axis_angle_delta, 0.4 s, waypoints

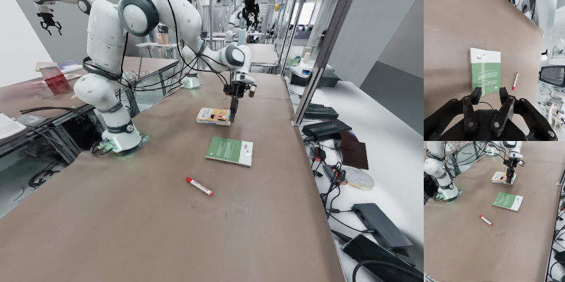R 571 167 163, -1 -59 -81, 3 -81 59, 46. Camera 649 -514 580, -20 74 -64, 96 27 0

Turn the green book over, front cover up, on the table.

position: 1.5 1.5 -12.9; rotation: -0.99 -0.15 -0.02 9.4; gripper: 4.5
